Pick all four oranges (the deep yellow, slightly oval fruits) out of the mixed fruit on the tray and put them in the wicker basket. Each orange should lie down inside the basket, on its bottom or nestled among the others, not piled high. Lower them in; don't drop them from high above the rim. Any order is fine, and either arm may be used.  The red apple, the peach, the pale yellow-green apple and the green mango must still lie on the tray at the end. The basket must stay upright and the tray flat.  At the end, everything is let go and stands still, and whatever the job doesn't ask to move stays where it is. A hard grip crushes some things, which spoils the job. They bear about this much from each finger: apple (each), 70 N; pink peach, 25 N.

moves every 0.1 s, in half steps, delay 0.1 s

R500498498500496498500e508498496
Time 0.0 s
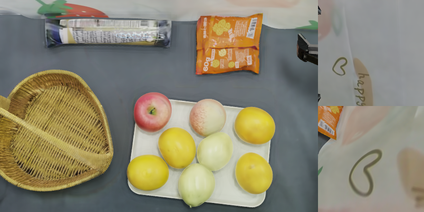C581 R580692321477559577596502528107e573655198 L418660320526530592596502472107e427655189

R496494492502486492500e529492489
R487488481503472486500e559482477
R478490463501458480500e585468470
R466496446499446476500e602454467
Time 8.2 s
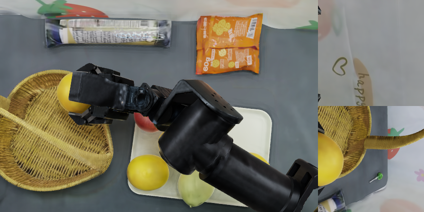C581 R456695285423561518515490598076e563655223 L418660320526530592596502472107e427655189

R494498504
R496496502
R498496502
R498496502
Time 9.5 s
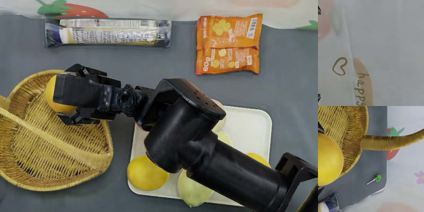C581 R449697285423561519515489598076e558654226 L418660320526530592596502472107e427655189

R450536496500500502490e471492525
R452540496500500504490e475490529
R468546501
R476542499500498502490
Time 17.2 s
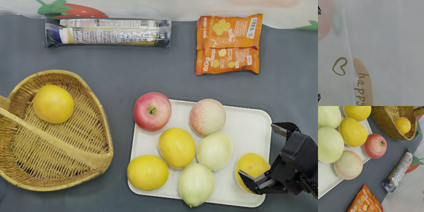C581 R545700259440569541559504580107e616617174 L418660320526530592596502472107e427655189

R565500435493494488500e519428473
R555494440495492488500e517432481
R547492446497492488500e515436487
R538492450494492490500e514442493
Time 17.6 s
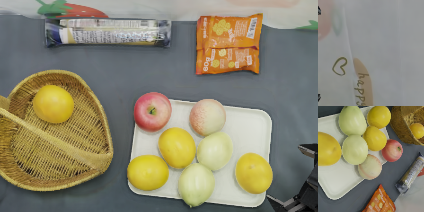C581 R558699248445575537556501583107e620604169 L418660320526530592596502472107e427655189

R530492457494490494500e512450497
R522492465496490494500e510458500
R517494473498494494500e508466500
R511494478498494498500e506476502
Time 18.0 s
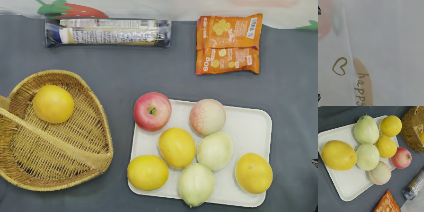C581 R563697240446578532551500586107e622595168 L418660320526530592596502472107e427655189

R507498486e504486502
R504502494e502494500
hold
hold
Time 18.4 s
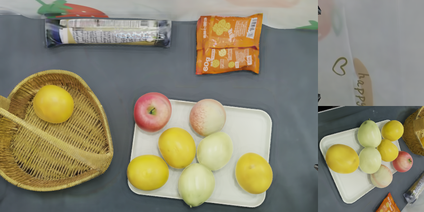C581 R564696238446579530549500587107e623592169 L418660320526530592596502472107e427655189

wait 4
R486520507
R471540515
R465546518
R465546522
R465546524
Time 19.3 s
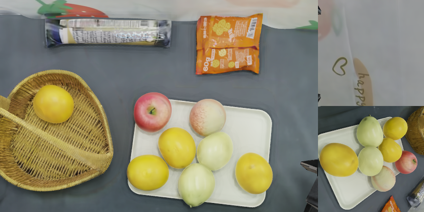C581 R559704240446579530549501587107e624599175 L418660320526530592596502472107e427655189

R465546528
R467542528
R469536527
R475528521
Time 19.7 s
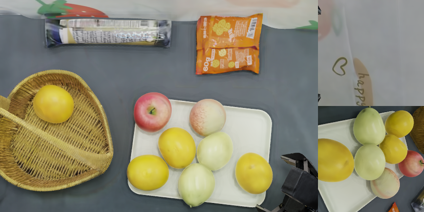C581 R553714244446579529549500587107e622610179 L418660320526530592596502472107e427655189

R481522517
R483518513
R485516511
R488512509
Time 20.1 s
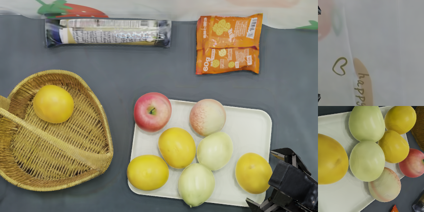C581 R550718246446579530549500587107e619617180 L418660320526530592596502472107e427655189

R490512508
R490512506
R492512506
R494506504
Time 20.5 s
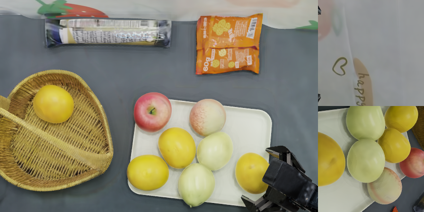C581 R548721247446579530549500587107e617620180 L418660320526530592596502472107e427655189

R496498502500500498460
R498496500500500498460
R496494502500500500460
R500498500500500500460
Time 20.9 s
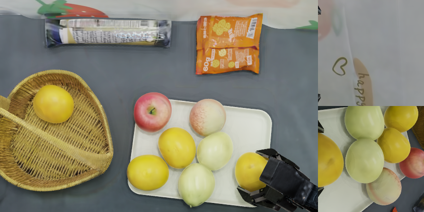C581 R547721248447579530549500587078e617621180 L418660320526530592596502472107e427655189

R500500500500502500460
R500500500500502500460
R500500500500500500460
R500500500500500500460
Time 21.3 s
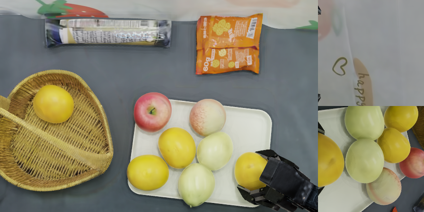C581 R547721248447579530549500587074e617621180 L418660320526530592596502472107e427655189

R494464504
R488428507
R469412521502498504490
R459418524502498506490
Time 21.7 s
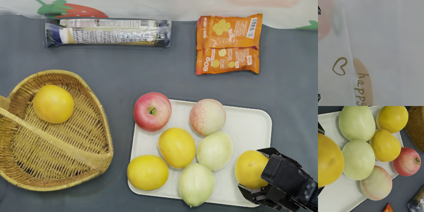C581 R546713249447580530550500587074e619618180 L418660320526530592596502472107e427655189

R448430536505496512490
R442438543505494516490
R442454547505490518490
R438460549505484520490
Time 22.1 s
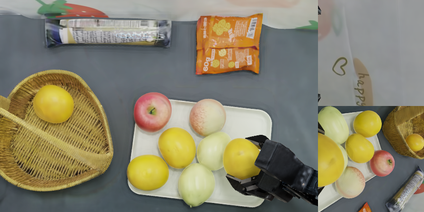C581 R536700254440575528546504588074e619619183 L418660320526530592596502472107e427655189

R462476534503490512490
R460480534504490510490
R444482531499484514490
R434480541501482516490
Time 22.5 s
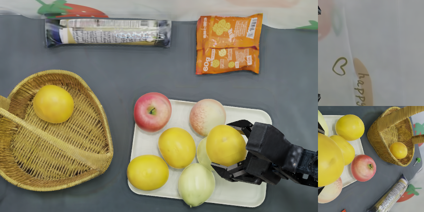C581 R527696260431569522537508592074e616626189 L418660320526530592596502472107e427655189

R434482543503482514490
R430484539501480514490
R430486537499478512490
R430486537502478510490
